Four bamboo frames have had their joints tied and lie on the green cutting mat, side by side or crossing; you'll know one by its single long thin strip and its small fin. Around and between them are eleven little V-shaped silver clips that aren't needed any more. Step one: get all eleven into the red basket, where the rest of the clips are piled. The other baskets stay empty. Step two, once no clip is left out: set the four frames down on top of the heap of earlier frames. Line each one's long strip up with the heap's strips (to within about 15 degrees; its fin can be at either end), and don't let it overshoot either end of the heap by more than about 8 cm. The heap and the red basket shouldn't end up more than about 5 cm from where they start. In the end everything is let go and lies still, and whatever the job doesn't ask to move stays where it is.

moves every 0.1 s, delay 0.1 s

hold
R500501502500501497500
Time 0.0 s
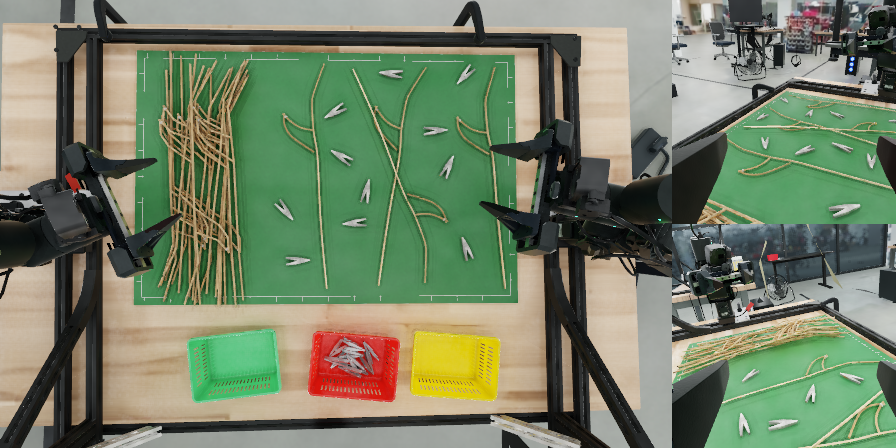C588 R556625270403506524524515596080 L444627266591508542542500409080

R500501504500501494500
R500503505500502491500
R499504507500503489500
R499505508500503486500
R499506511500503484500
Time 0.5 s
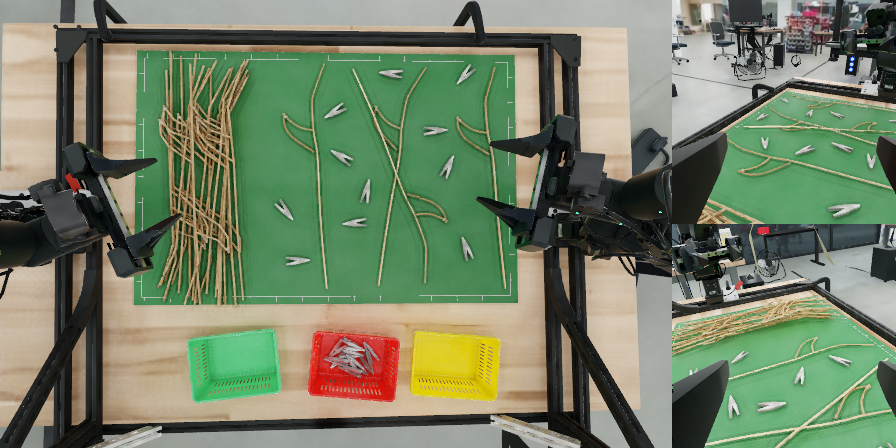C588 R556627273406522527530510595080 L444627266591508542542500409080

R499507512500502482500
R498509513500502480500
R498511514499501478500
R497513515499500476500
R497514517499499476500
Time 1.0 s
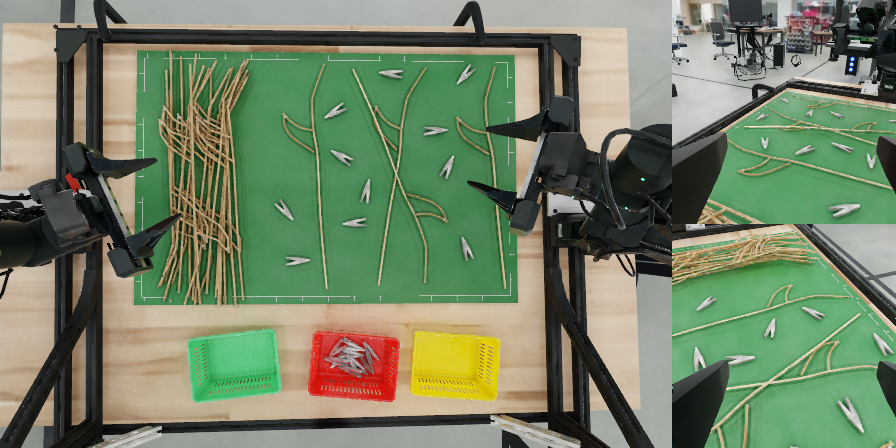C588 R555632279421554529533499594080 L444627266591508542542500409080

R497515516498498476500
R498517517498498475500
R498519517497496475500
R498520517496495476500
R499522517495495476500
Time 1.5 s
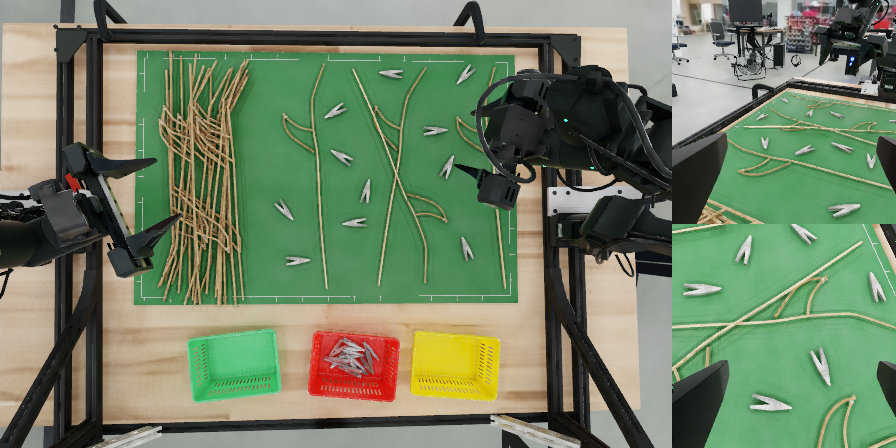C588 R554642288451585521525490596080 L444627266591508542542500409080

R499522516495494477500
R500522515495494478500
R501522513494493480500
R502522512494493482500
R503520511494494484500
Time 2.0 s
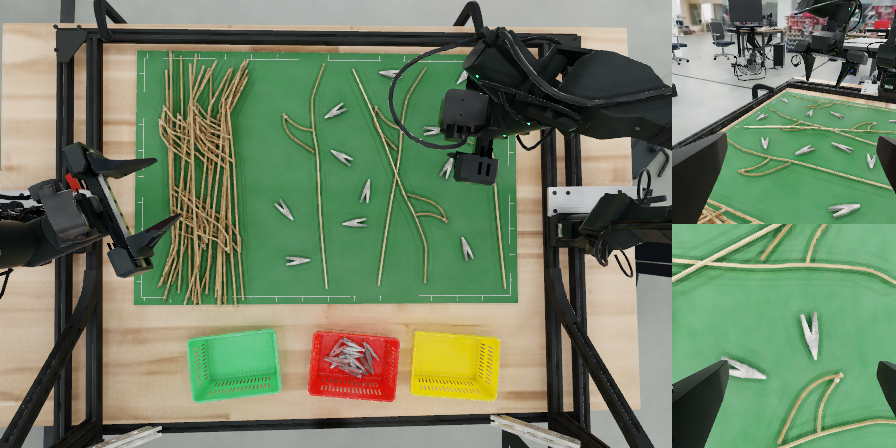C588 R554653295484598508510493599080 L444627266591508542542500409080

R503518509494494486500
R502516507495495488500
R502513505496496490500
R502510504497497493500
R502506503498498496500
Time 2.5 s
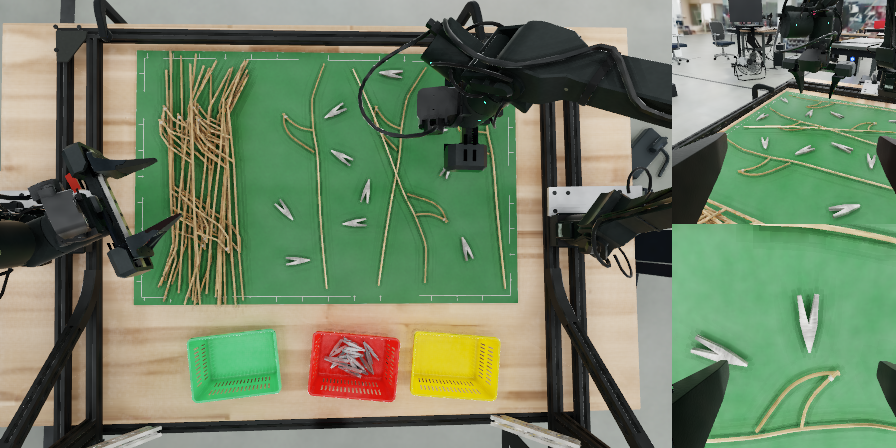C588 R555661298503600500501500600080 L444627266591508542542500409080

R501502501
hold
hold
hold
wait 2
R497504502500499500460
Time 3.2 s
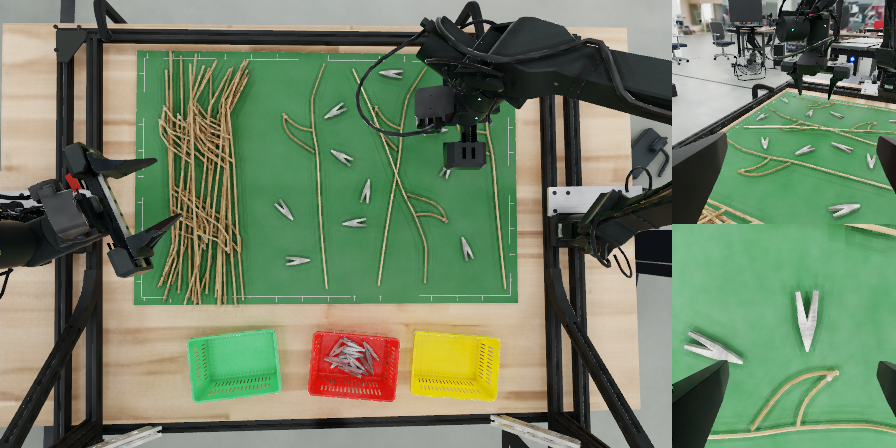C588 R556661298504600499500501600080 L444627266591508542542500409080

R493508503500498501460
R492511503499497500465
R493512503500497500484
R495512503500498500494
R496513502
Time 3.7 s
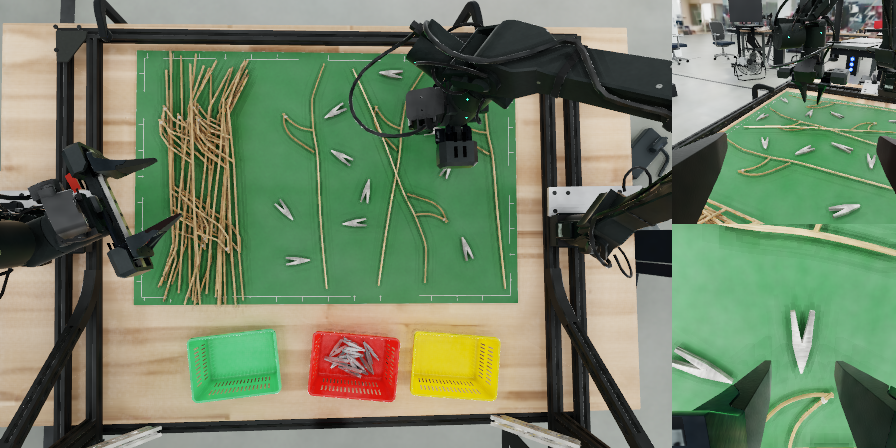C588 R552666299504600499496501600033 L444627266591508542542500409080

R498509500
R499508499
R500509500500499500500
R500509500
R500509500
